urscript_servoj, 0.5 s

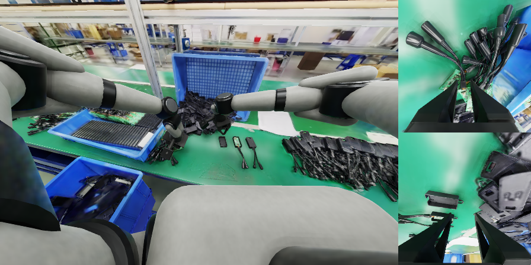R joints -72 24 -81 -95 -16 52 -79, 502 -65 49, 4 -24 -97, 97 24 -2, 47. L joints -87 45 -101 -101 -53 -39 -53, 414 192 24, 18 30 -94, 24 91 34, 26. Torso joints 520. Base. Camera 62 61 482, 70 0 -72, 1 -100 0
servoj([-1.2652, 0.4152, -1.4107, -1.6645, -0.2768, 0.9141, -1.3726]) # right
rq_move(123) # right
servoj([-1.5174, 0.7769, -1.7553, -1.7586, -0.9177, -0.6876, -0.9261]) # left
rq_move(181) # left
set_torso([0.520])
set_base([0.000, 0.000, 0.0000])

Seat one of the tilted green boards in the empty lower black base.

servoj([-1.2699, 0.4943, -1.3716, -1.6338, -0.3147, 0.5733, -1.3561]) # right
rq_move(119) # right
servoj([-1.5123, 0.7778, -1.7555, -1.7587, -0.9198, -0.6849, -0.9192]) # left
rq_move(182) # left
set_base([0.000, 0.000, 0.0001])
